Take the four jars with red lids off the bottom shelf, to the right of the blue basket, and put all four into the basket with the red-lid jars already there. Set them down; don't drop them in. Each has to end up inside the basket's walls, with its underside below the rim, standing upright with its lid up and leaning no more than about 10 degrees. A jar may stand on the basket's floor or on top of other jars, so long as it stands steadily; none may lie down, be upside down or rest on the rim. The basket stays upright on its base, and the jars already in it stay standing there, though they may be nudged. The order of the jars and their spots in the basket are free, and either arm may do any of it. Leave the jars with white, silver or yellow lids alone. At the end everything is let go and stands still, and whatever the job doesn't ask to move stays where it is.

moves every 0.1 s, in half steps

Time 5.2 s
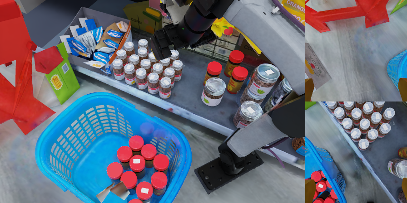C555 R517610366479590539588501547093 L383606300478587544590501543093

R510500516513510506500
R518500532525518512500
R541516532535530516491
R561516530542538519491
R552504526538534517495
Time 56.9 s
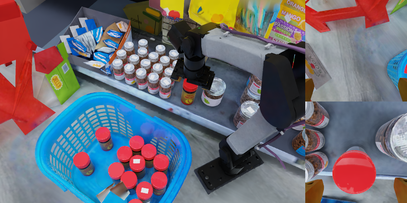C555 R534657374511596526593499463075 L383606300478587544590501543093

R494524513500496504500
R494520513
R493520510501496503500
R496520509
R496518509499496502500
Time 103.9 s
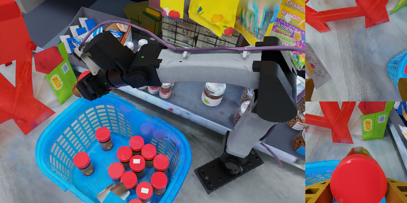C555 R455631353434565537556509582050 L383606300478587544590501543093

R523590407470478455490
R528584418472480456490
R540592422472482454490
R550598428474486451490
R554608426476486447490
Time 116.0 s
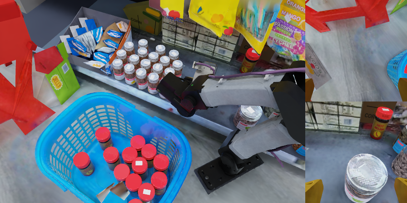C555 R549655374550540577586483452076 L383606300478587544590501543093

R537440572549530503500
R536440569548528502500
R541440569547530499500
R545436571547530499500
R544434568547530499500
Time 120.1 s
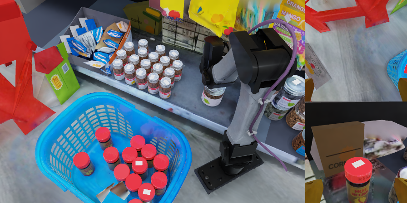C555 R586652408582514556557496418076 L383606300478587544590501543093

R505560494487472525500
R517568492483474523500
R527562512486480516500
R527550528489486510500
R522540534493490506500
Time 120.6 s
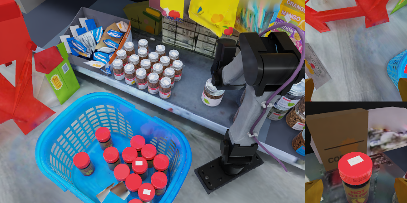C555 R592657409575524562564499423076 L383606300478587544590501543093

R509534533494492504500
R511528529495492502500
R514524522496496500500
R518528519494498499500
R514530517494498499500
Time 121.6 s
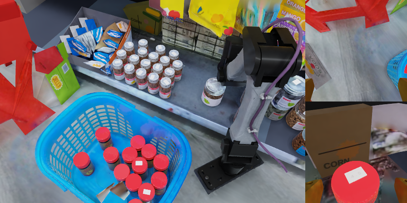C555 R598660414574525563565500424076 L383606300478587544590501543093

R507526510494500499500
R501524507494500499500
R498524505494498499500
R499526502493498501500
R499526502493498501500
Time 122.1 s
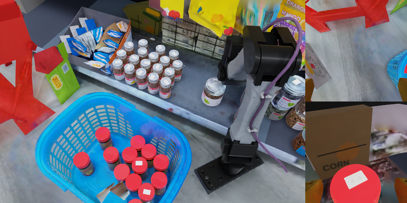C555 R599660415574524563565499424076 L383606300478587544590501543093

R499526502493498501500
R499524502
R499516502
R499506502
hold
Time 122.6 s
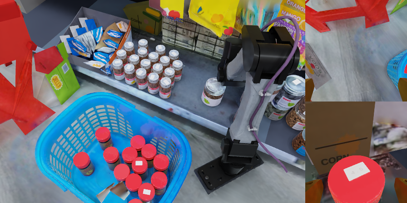C555 R599663415573527562565497424076 L383606300478587544590501543093

hold
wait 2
R501500498500500500460
R501500498500500500460
R500500500500500500461
R501500498500502500470
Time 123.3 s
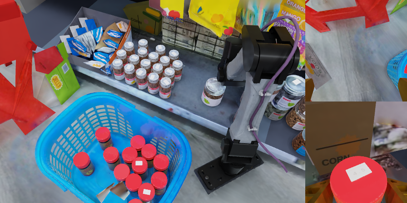C555 R599663416573527563565498424050 L383606300478587544590501543093

R501500498500502500470
R501500498500502500470
R498470490501502487490
R495438482503502475490
R486434478494496464490
R481430474489494457490
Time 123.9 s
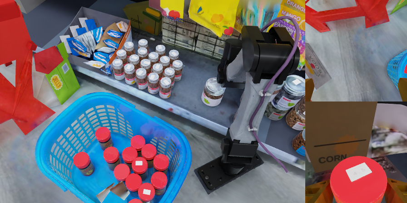C555 R599662414574525562566489426050 L383606300478587544590501543093

R472432480485490456490
R469434486483488455490
R471438491483488455490
R476442491481490454490
R477444494481490454490
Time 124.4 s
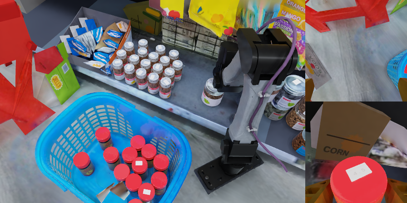C555 R594661413572521566568457440050 L383606300478587544590501543093

R478450495479490455490
R480454495477492454490
R482458496477492454490
R483452499476494452490
R487450500476494452490
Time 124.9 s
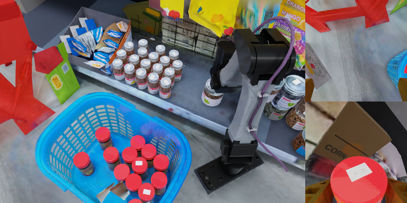C555 R591657414570516569556427460050 L383606300478587544590501543093

R490446502475498449490
R496440505477500450490
R504438502477506450490
R513438500478510452490
R529442489478520457490
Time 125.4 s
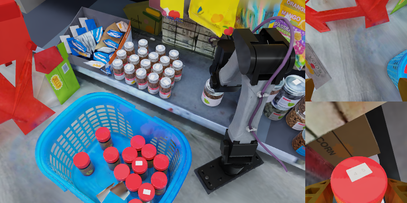C555 R591653414573511567532407481050 L383606300478587544590501543093

R545450479476528461490
R555464466477534470490
R566474456480538477490
R570480448491542487490
R563484449498540495490
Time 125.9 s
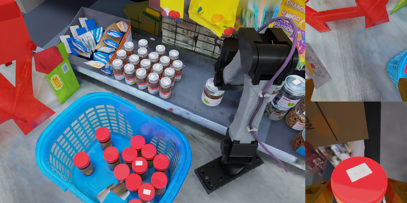C555 R602651408585508552515401492050 L383606300478587544590501543093

R544484461505532498490
R537484466506528501490
R530484472509524500490
R529484474511522501490
R527482475513520501490
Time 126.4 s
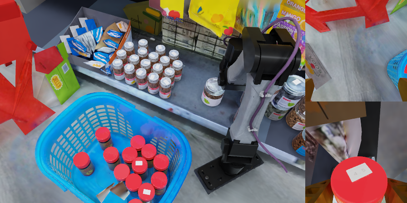C555 R608651402591508540513401492050 L383606300478587544590501543093

R523484480514518502490
R521484483513516501490
R520482485513514501490
R520484485513512501490
R517484486511512501490
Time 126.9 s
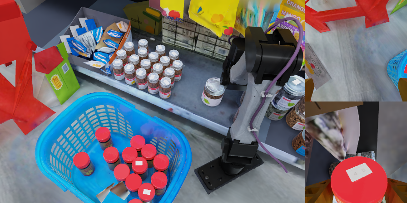C555 R611651400593508535513401489050 L383606300478587544590501543093

R514486489511510501490
R509484489511508501490
R506484492509508500490
R506484492509508500490
R506484492509508500490
R506486492509508500490
R505486494509506500490
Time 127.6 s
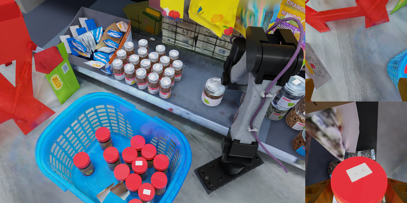C555 R612651400594508533512402488050 L383606300478587544590501543093

R505486494508506502490
R502488496506504501490
R501490498
R500490500
R500492500
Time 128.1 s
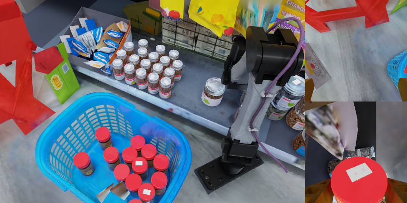C555 R613650399595507531512402485050 L383606300478587544590501543093

R500492500
R499492502
R499496502
hold
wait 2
R499500502510498502490
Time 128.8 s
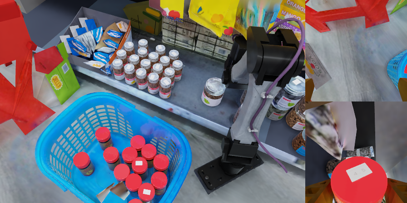C555 R613649399595507531512402484050 L383606300478587544590501543093

R499500502517500506490
R499502502527500508490
R499502502533500510490
R497504501532500512490
R497506501530500511490
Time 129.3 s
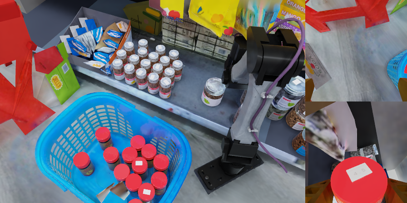C555 R613649399595507531517406470050 L383606300478587544590501543093

R497510501524500511490
R497514501517500510490
R491518505509496509490
R487520509504492506490
R478522514500490504490
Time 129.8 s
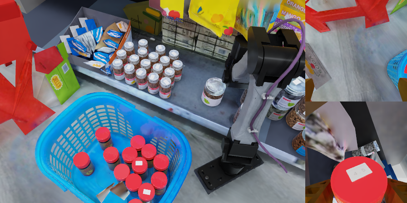C555 R614648398596507529518410461050 L383606300478587544590501543093

R475522517500488504490
R469522519499486506490
R463524523498484505490
R459524523498484505490
R461524524496484505490
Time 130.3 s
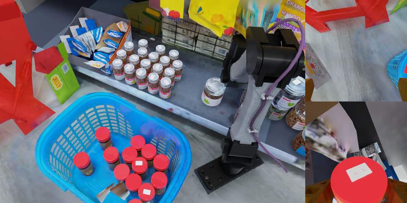C555 R611648399595507531520411460050 L383606300478587544590501543093

R467524520496484505490
R469524519494486504490
R468524518494484504490
R468524518494484504490
R468524518494484504490
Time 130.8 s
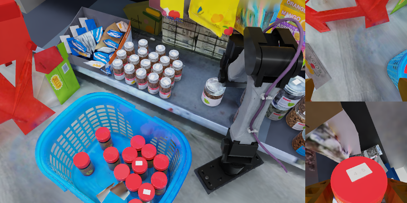C555 R609648401594507533521411460050 L383606300478587544590501543093

R470526517494486504490
R473526516494486504490
R475526515494486504490
R478526514492488503490
R479526512492488503490
R479526512495488502490
R479524512495488502490
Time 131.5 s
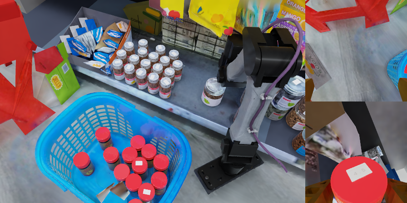C555 R607648401593507535522411460050 L383606300478587544590501543093

R482524511495490502490
R488524508493492501490
R494524504493494501490
R497522503493494501490
R497522503493494501490
R497514503488494497490
R496506505482494492490
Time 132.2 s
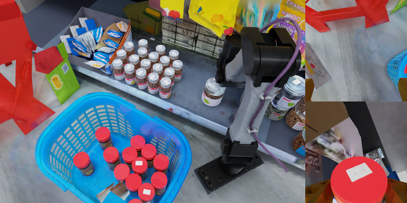C555 R605648403593507537522410462050 L383606300478587544590501543093

R496504505471494487490
R497502503464494483490
R497492503463492479490
R496482505464492477490
R474480508465486475490
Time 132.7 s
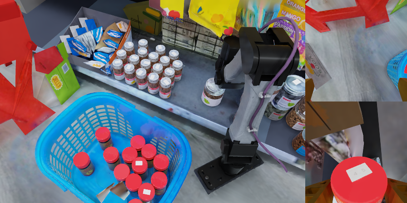C555 R603651405589509544518403483050 L383606300478587544590501543093

R450482513468480474490
R429482501471478476490
R423478491476480476490
R448474483485490480490
R453454478501496487490
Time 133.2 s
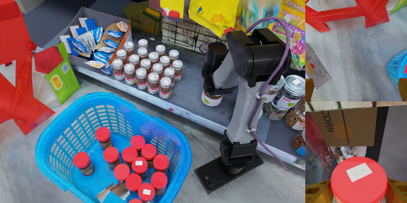C555 R587654407579511560508401507050 L383606300478587544590501543093

R453440474516498494490
R443430470523498497490
R438428467530498507490
R441432466534500513490
R448440465532502517490
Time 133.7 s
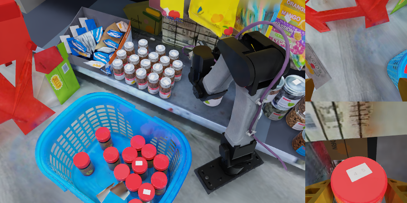C555 R571650406570508571509400503050 L383606300478587544590501543093

R449452468529502522490
R448458470530502527490
R461460474526504525490
R459456479530502527490
R456452486531502529490
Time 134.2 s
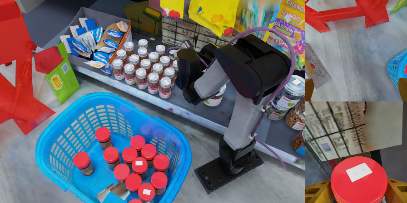C555 R555648404559509580524403493050 L383606300478587544590501543093

R461448489529502529490
R454442490530500531490
R450438490530498536490
R456440491529500533490
R450442488526498534490
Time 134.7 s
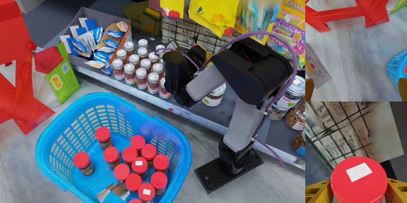C555 R539647402546510588542410489050 L383606300478587544590501543093

R449442488525498536490
R457440487524498533490
R451436487525496538490
R449436486524496539490
R453438487521496536490
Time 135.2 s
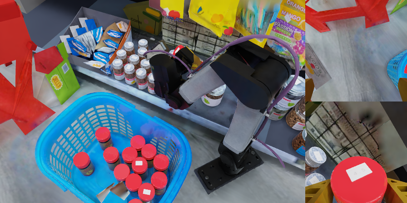C555 R525645399533512594559420489050 L383606300478587544590501543093

R446436484519494540490
R446434480518492541490
R451434482517494539490
R447432476518492541490
R446432473518492543490
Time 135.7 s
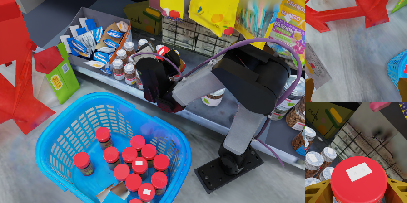C555 R511643394518513597573432495050 L383606300478587544590501543093

R453434474516494542490
R449428472515494544490
R449424468513494548490
R455426468511494544490
R455426464510494546490
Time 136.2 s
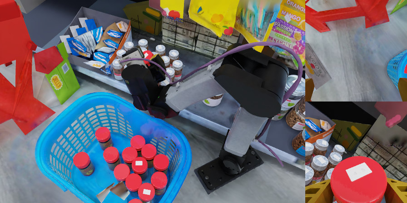C555 R496640387503514599586449505050 L383606300478587544590501543093

R456428462507494547490
R459430464509496544490
R457428459506494545490
R459426455505494546490
R464426457503494546490
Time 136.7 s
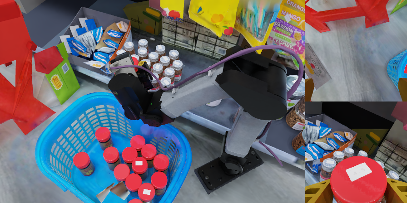C555 R485638377489515598592464515050 L383606300478587544590501543093

R464426453501494547490
R465428451500494548490
R466430449499494546490
R468438446496494542490
R468446444495494540490
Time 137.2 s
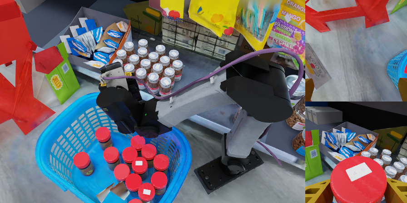C555 R473636364473516595594484530050 L383606300478587544590501543093

R467452441493494539490
R475456453496496533490
R482470457495498526490
R490486458494500519490
R488500449493498515490
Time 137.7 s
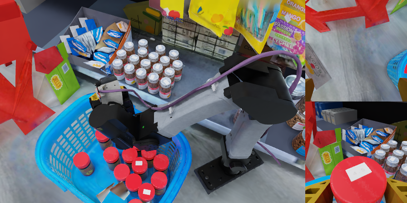C555 R466637350460520590591498541050 L383606300478587544590501543093

R490496458497500512490
R497508463497502507490
R505518465498504504490
R507528457499502502490
R510522469502504501490
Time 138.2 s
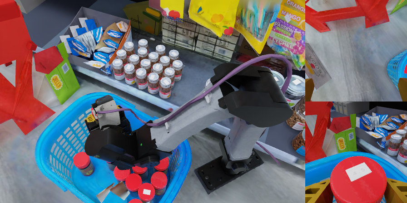C555 R463645337452525584587501550050 L383606300478587544590501543093

R517528473503504499490
R522530477503506499490
R522534475503504497490
R521526483505506498490
R520518494507508499490
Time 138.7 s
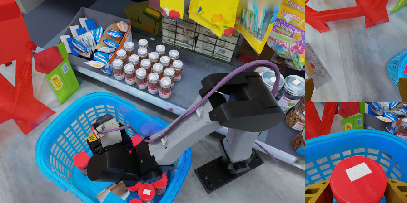C555 R463654329447529580584501555050 L383606300478587544590501543093

R520512500508510502490
R517508501508508502490
R518504504510508502490
R515498507510510502490
R512494508511510505490
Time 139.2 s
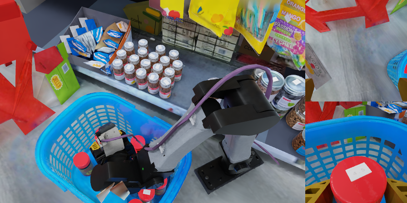C555 R465660325446532578582499557050 L383606300478587544590501543093

R510486511510510507490
R508484510510510507490
R508484510510510507490
R507486508510510507490
R508482510510510507490
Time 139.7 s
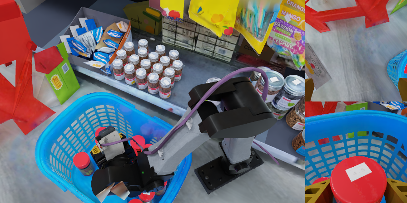C555 R465663323446533577581498558050 L383606300478587544590501543093

R509478515512510508490
R509474519512512508490
R509474519512512508490
R509474519512512508490
R509474519512512508490
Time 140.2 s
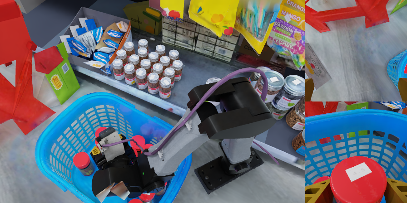C555 R465663323445533577581500558050 L383606300478587544590501543093

R509476519513512506490
R511478518512512503490
R510480518511510501490
R508486512509508500490
R505490509506504501490
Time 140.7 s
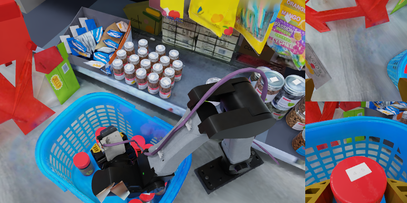C555 R466661324447528580583499555050 L383606300478587544590501543093

R503492503
R501496503
R500498500
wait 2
R498506499497500503490
R496514498497500507490
